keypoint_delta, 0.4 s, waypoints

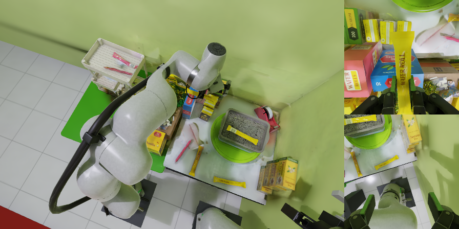R 386 627 -94, 15 97 21, 82 0 -57, 91. L 154 861 440, -1 100 -2, -34 -2 -94, 23. Camera 1134, 0 93 36, 100 0 0

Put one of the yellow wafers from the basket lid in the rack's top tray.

R500500500500500500500500499 L346476567500500501505498508
